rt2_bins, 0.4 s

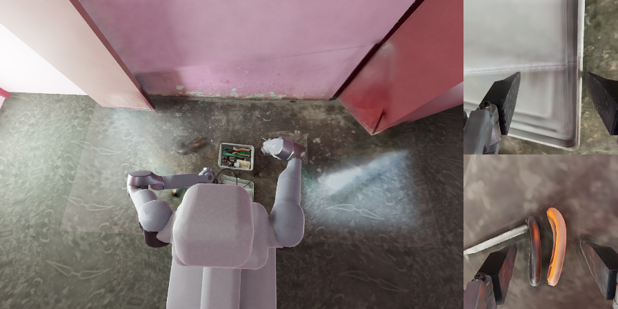R 571 -306 18, 36 -16 -92, -79 -58 -20, 60. L 236 57 33, -3 -24 -97, 13 96 -24, 57. Camera 40 -36 1433, 30 2 -95, 4 -100 -1

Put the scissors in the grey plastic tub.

0 128 128 129 127 128 128 209 128 128 128 128 128 128 111
